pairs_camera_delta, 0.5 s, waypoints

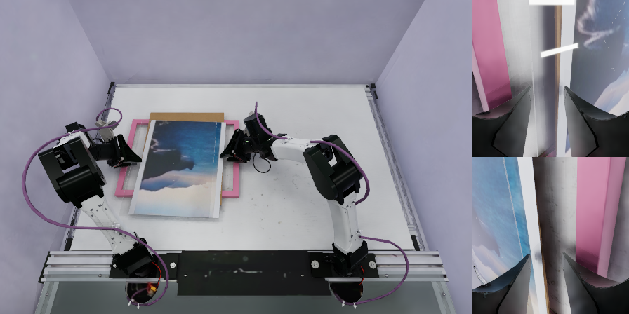R -35 -5 1050, -67 3 74, 68 41 60, 32. L -368 11 1041, 60 -5 80, 75 -32 -58, 33. Camera 934, 0 -51 -86

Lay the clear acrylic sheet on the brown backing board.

R: position x=+1 y=+2 z=-29 rotation rx=+6.1 ry=+2.6 rz=+5.4 grip=+5 | L: position x=+17 y=+9 z=+7 rotation rx=-0.3 ry=+4.4 rz=-3.0 grip=-2
